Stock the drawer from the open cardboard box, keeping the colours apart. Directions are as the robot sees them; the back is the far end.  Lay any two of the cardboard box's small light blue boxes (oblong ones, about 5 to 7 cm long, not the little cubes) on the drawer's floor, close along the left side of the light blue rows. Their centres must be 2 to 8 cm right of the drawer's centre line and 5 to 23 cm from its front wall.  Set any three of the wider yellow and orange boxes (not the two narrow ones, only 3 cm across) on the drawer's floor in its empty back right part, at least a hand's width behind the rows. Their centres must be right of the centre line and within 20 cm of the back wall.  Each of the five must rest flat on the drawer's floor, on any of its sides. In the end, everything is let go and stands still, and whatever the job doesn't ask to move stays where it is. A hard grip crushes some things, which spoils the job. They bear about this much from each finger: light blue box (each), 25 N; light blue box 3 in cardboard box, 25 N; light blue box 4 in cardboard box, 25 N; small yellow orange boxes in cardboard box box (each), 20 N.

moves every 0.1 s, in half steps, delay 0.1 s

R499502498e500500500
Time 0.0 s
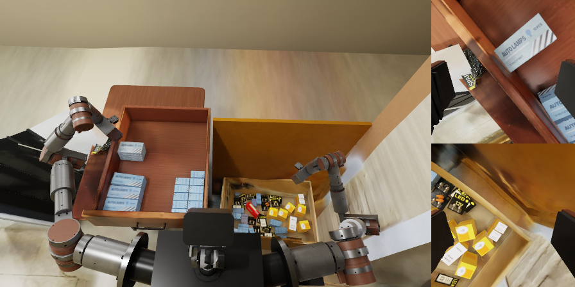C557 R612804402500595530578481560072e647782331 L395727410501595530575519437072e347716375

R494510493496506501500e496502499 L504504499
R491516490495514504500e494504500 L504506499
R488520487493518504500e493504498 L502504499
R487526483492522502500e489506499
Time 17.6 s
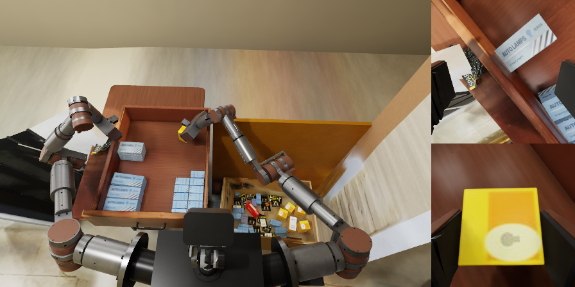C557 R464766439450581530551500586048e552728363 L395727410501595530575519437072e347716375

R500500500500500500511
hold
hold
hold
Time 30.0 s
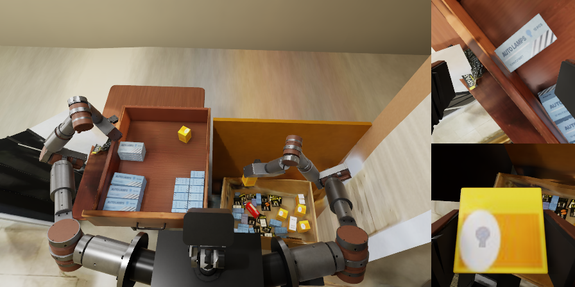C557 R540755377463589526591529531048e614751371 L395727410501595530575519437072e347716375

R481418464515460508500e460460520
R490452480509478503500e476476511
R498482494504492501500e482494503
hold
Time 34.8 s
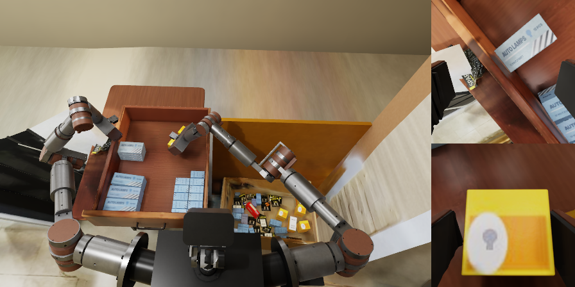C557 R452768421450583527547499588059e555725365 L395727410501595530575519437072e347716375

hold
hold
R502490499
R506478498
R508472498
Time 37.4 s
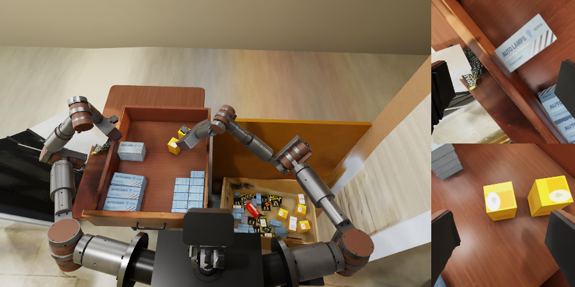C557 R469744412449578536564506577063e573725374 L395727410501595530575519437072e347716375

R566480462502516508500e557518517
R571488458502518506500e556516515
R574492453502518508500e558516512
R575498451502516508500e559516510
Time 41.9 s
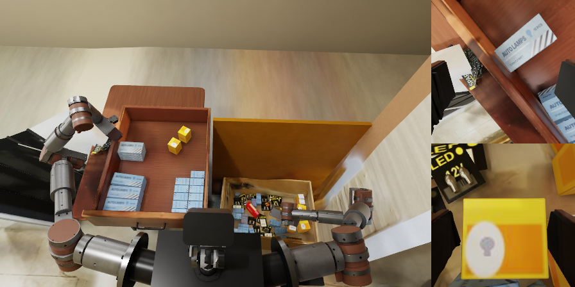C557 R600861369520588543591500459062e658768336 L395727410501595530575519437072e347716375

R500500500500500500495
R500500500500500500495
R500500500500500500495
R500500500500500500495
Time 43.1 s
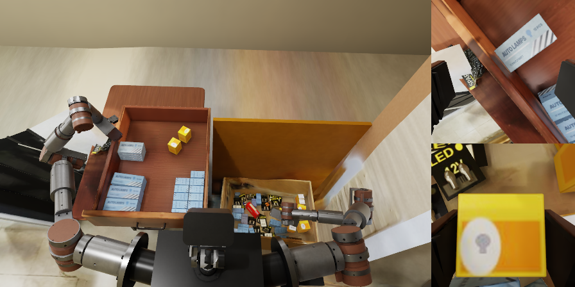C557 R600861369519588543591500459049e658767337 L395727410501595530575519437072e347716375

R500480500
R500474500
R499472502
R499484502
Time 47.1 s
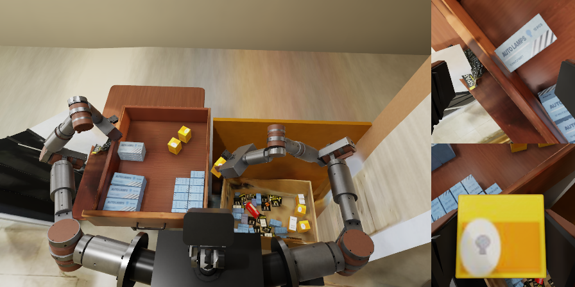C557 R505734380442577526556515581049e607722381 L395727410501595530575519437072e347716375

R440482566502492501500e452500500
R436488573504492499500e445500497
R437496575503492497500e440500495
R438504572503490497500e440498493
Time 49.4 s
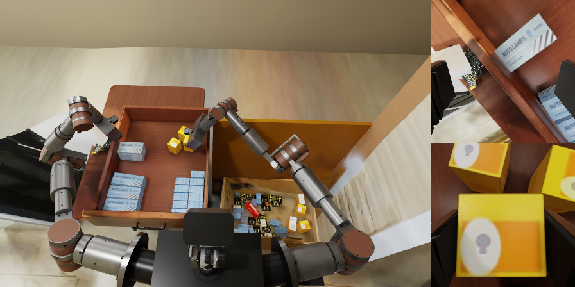C557 R470762422455588513525499597049e565720371 L395727410501595530575519437072e347716375

R500526500
R500514500
R500510500
R500512500
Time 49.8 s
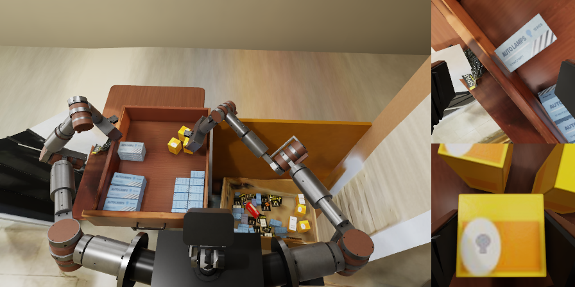C557 R470765421455588512525499597049e565723371 L395727410501595530575519437072e347716375

R500510500
R500508500
R500504500500500500514
R500502500500500500511
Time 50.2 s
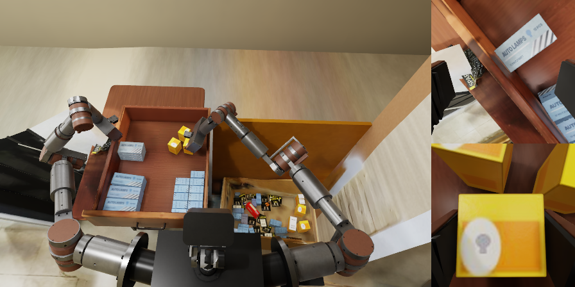C557 R470767421455588512525499597059e565723371 L395727410501595530575519437072e347716375

hold
hold
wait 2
R504488499
R506476500
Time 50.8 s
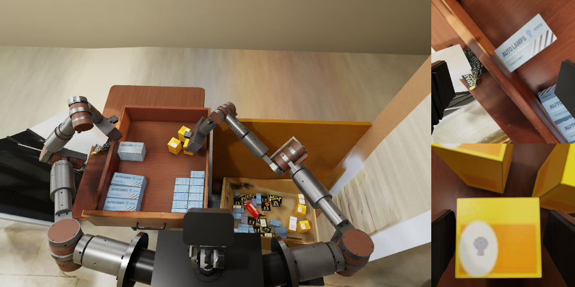C557 R470767421455588512525499597060e565723371 L395727410501595530575519437072e347716375

R506474500
R506472498
R504482499
R504484501500500500512
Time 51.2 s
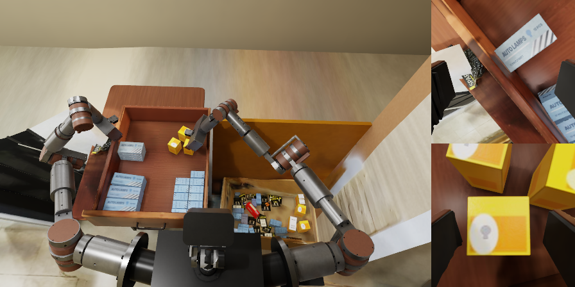C557 R472761421455588513525499597060e566721372 L395727410501595530575519437072e347716375

R506478498500500500512e510480507
R502484499e510484505
R502496501
hold
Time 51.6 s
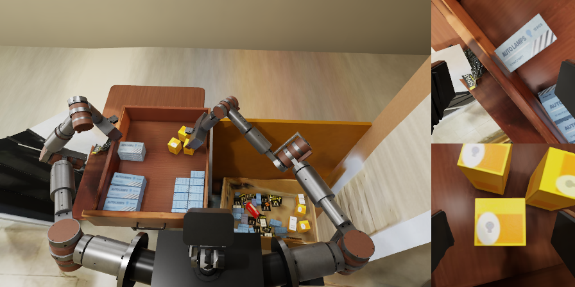C557 R472758421455588512525499597072e567719373 L395727410501595530575519437072e347716375

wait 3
R499496498501496502500e500502500
R498488486502488501500e505506503
R498478471507476502500e509510503
R501468460514466504500e516518506
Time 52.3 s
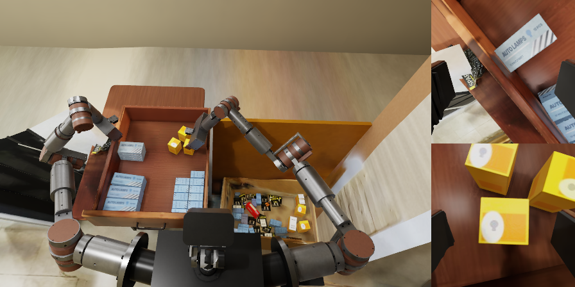C557 R472756418453588510515496599072e569720373 L395727410501595530575519437072e347716375

R506462450518456505500e521522506
R512456442522450504500e523524506
R523454437526446505500e524528505
R532454432531440506500e529532506
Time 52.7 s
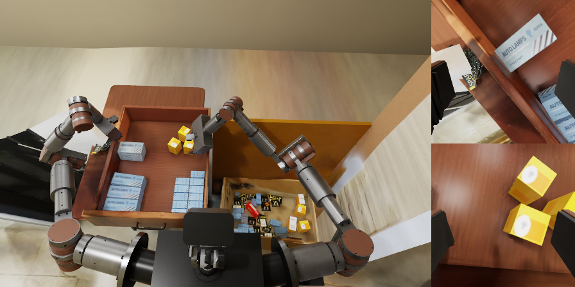C557 R475746405447585506477479595072e574725374 L395727410501595530575519437072e347716375

R542456431535440504500e530532504
R553460432538440503500e532532503
R562468434540440503500e532532503
R565478437542442500500e534534501
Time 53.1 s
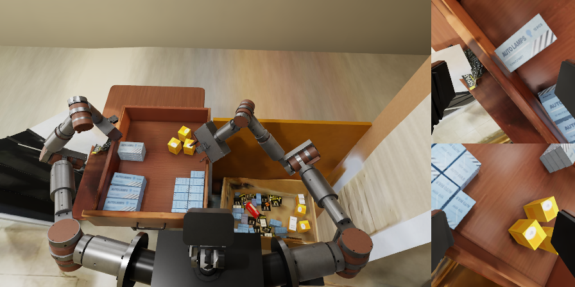C557 R486738389443582504438454564072e580732375 L395727410501595530575519437072e347716375

R567486443544446500500e531530499
R566492449541452498500e531530499
R564500456539458497500e527526498
R556504465534464496500e524524497
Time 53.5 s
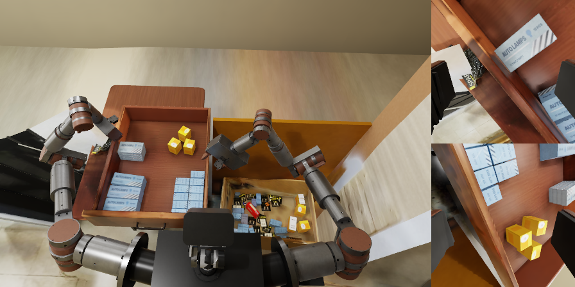C557 R501736377443582508420442518072e586738375 L395727410501595530575519437072e347716375

R547504469528472496500e518516499
R534504480520480496500e514512498
R520504490512490499500e508508500
R507502496e504504499
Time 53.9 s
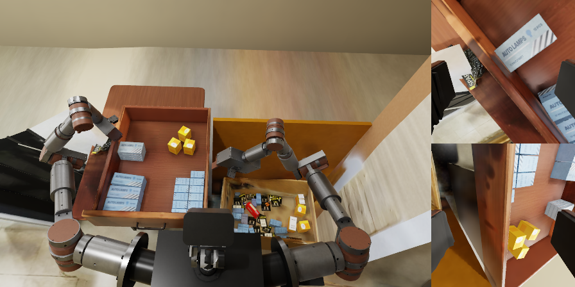C557 R509737372444582513418444496072e590741375 L395727410501595530575519437072e347716375

hold
hold
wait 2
R505522511494500495500e512510499
R523590535483500486500e550538492
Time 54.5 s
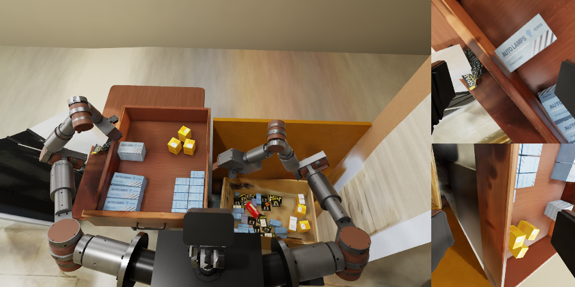C557 R510739373445582512417445496072e595745374 L395727410501595530575519437072e347716375

R557678558470500477500e600570477
R602760564459504468500e639588457
R662824546451510462500e662588435
R611696515470508477500e598550457
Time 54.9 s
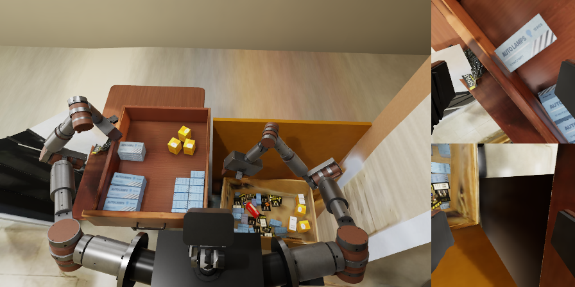C557 R530790386462592488407464510072e616757366 L395727410501595530575519437072e347716375

R644702487472510475500e597538446
R730788461463510465500e640540417
R665686460474508476500e590522444
R663644444479508479500e577508448
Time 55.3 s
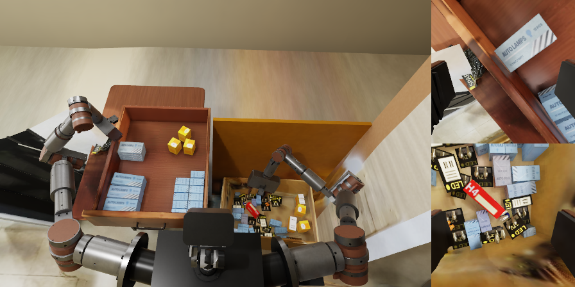C557 R564834380479593470404485522072e640765353 L395727410501595530575519437072e347716375

R706666427478508473500e588504439
R666618432483508478500e563500452
R562540471493502492500e526498482
R513506494
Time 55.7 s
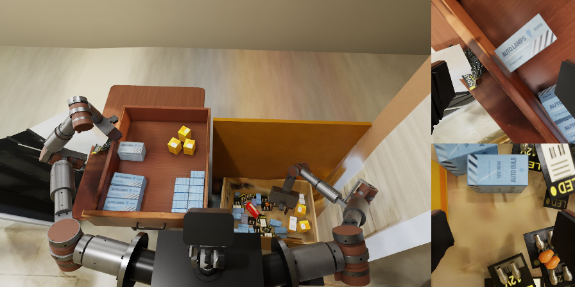C557 R595857369490591461404501526072e652766345 L395727410501595530575519437072e347716375

hold
hold
hold
R495524497e493510496
R493570490e474530489
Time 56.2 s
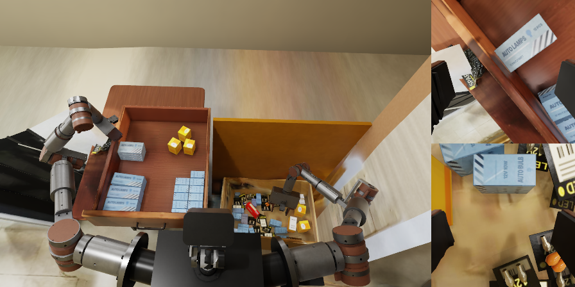C557 R594859370490592461404500526072e651767345 L395727410501595530575519437072e347716375

R494578485e471534488
R496540487e485516492
R497506497
hold
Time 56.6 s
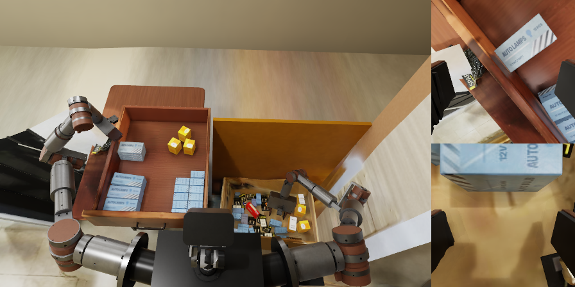C557 R593869367490591461403501526072e647771343 L395727410501595530575519437072e347716375

hold
hold
R499500496e503500497
R497500488e507500494
R496500487e507502494
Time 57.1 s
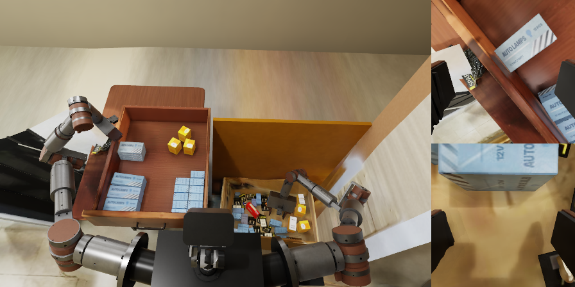C557 R592869367490591461403500526072e647771343 L395727410501595530575519437072e347716375

R500500494e503500497
hold
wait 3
R501502496
R502502491
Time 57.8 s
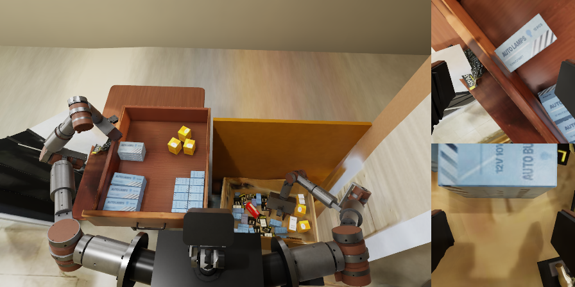C557 R592869366490591461403500526072e648771343 L395727410501595530575519437072e347716375

R499500482
R495500474
R494502473
R494500473
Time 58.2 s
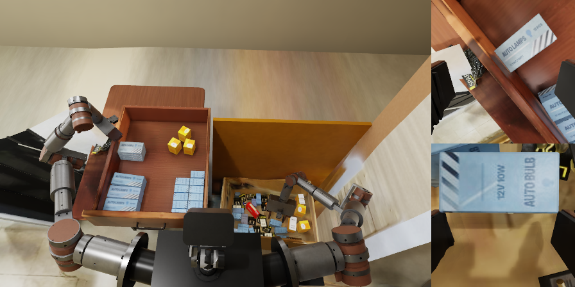C557 R591869361490591461403500526072e650771341 L395727410501595530575519437072e347716375

R495500474
R497500482
R499500488
R500500494502500501495
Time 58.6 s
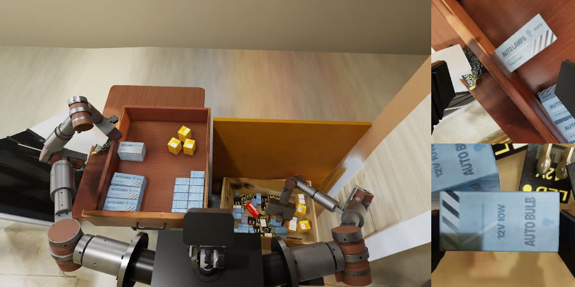C557 R590869357490591461403500526072e651772339 L395727410501595530575519437072e347716375

R499502498502500499495
R501500498500500500495
R500500500500500500495
R501500502500500500495
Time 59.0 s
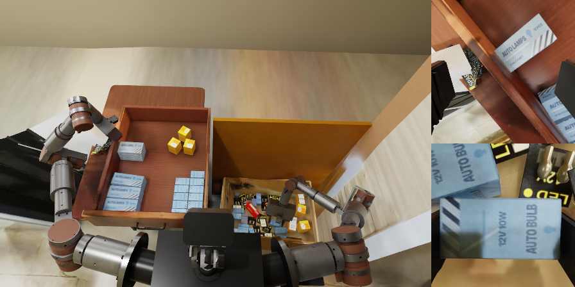C557 R590869357489592462403500526065e652771339 L395727410501595530575519437072e347716375

R500500500500500500495
R500500500500500500495
R500500500500500500495
R500500500500500500495
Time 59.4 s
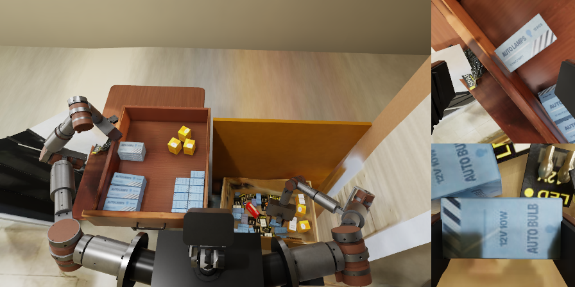C557 R590869357489592462403500526059e652771339 L395727410501595530575519437072e347716375

R500500500500500500495
R500500500500500500495
R499500498500498500495
R499500498500500500509
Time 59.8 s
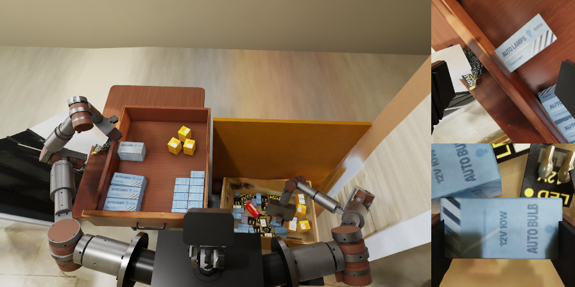C557 R590869357489592462403500526058e652771339 L395727410501595530575519437072e347716375

R500494500
R500488500
R500480500
R500474500
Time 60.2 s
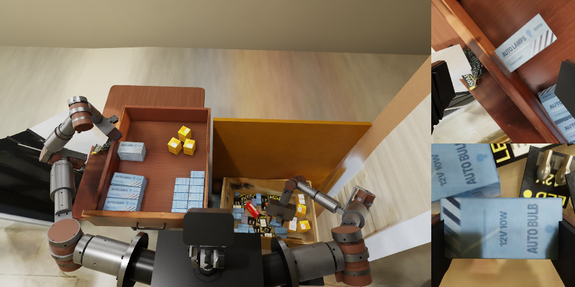C557 R590867356489592462403500526058e652771339 L395727410501595530575519437072e347716375

R501474502
R501486502
R501484502
R500476500
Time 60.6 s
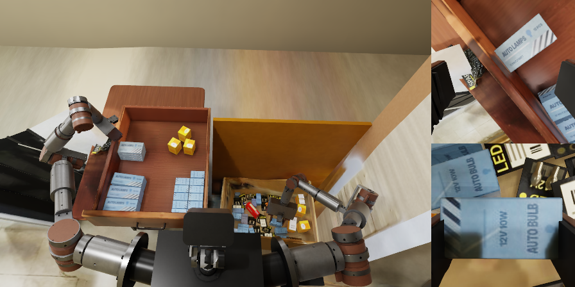C557 R590862356489592462403500526058e655769339 L395727410501595530575519437072e347716375

R500474500
R500472500
R501484502
hold
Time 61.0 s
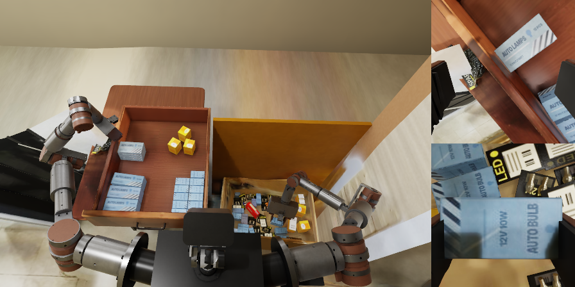C557 R590857356489592462403500526058e656767340 L395727410501595530575519437072e347716375

hold
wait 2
R466478518504500505500e488500510
R377410563514502521500e461500537
R279312605527504542500e426494566
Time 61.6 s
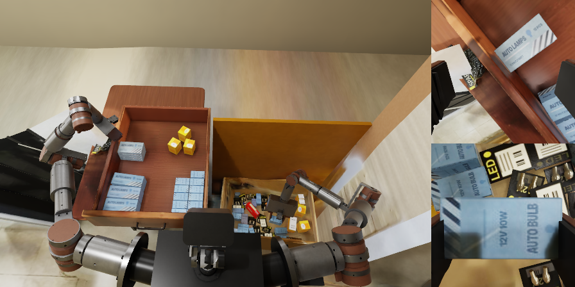C557 R579849362483592466404492527058e652766344 L395727410501595530575519437072e347716375

R351364569519502530500e449494546
R342316557524498532500e433484557
R267180552537498554500e385462592
R350278528526496538500e424470562
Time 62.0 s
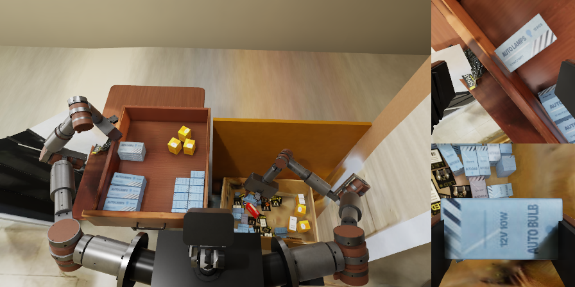C557 R534798377453587486413457523058e636762357 L395727410501595530575519437072e347716375

R390282487527492536500e423456556
R367186445536490550500e385430576
R423300458524490532500e422448548
R454346449520492525500e437450535
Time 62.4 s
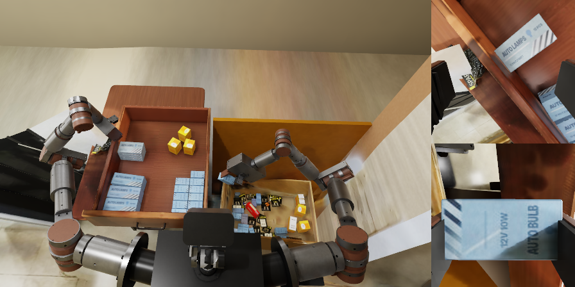C557 R513752371432573497427432507058e617752370 L395727410501595530575519437072e347716375

R458324423524490531500e423436537
R474372439521490523500e443450525
R491454476509498508500e478480509
R498492494
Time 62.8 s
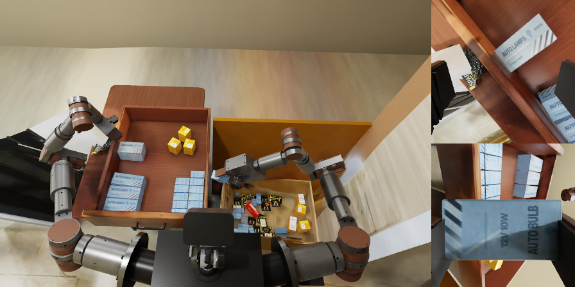C557 R508727360422562502437422495058e607744375 L395727410501595530575519437072e347716375

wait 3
R496500501498500501500e496500501
R483498507489504499500e488498501
R469496513479510500500e476492503
R454494520472516498500e465490502
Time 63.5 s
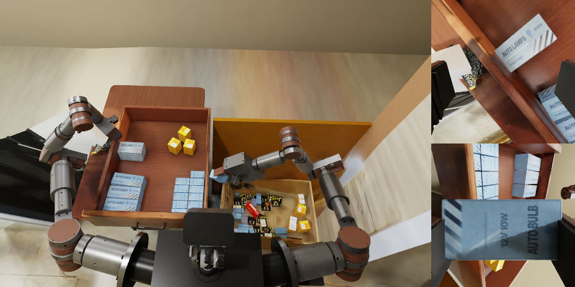C557 R504727361422563500437422505058e603743376 L395727410501595530575519437072e347716375

R440498524465520496500e452486501
R428502525459524495500e444484500
R421512528455526490500e439482499
R412522526454530486500e432476497
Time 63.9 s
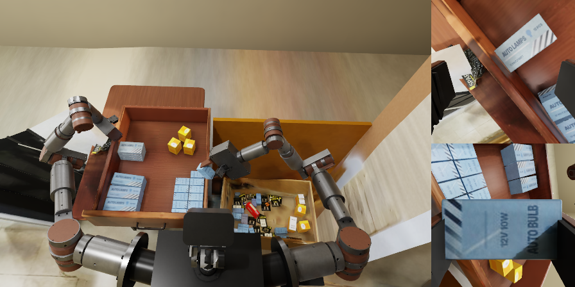C557 R492727366424565496438430535058e594740376 L395727410501595530575519437072e347716375

R407534523454534484500e429474492
R408546521455536480500e428472490
R411556518458538477500e425468487
R417564516464540475500e426468482
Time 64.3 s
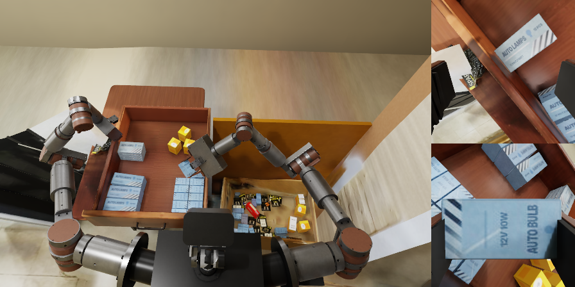C557 R470738373433574491448462576058e577734373 L395727410501595530575519437072e347716375

R427572513467542472500e427468480
R436576510473542472500e431466477
R447576511478540473500e436468475
R462570513482538474500e443470475
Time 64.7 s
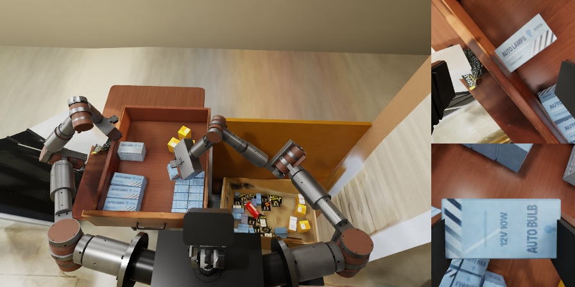C557 R457752376445583494469487594058e565728370 L395727410501595530575519437072e347716375

R473564514489536476500e451474475
R481554512492532481500e460480478
R488544508495526485500e470484482
R494532508499518490500e477488486
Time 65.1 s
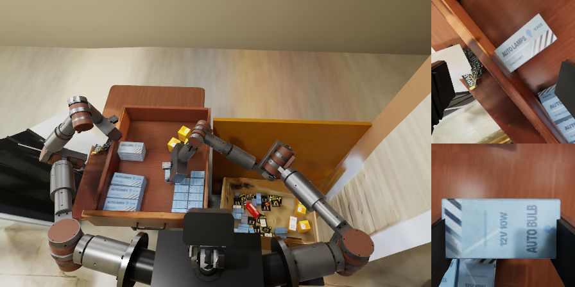C557 R452766380459591500497499600058e554723365 L395727410501595530575519437072e347716375

R497516505498510494500e488494493
R499506502e495496497
hold
hold
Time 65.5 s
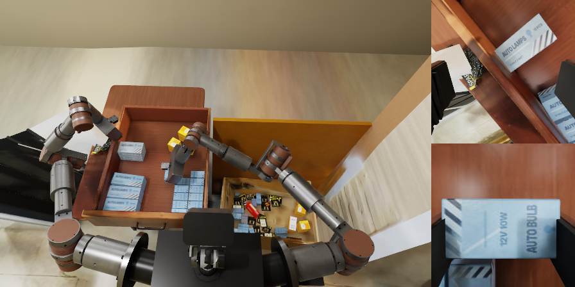C557 R451769381461592501501500600058e552722363 L395727410501595530575519437072e347716375

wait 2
R502512499501500502500
R502522499
R502526499501498502500
R500514500
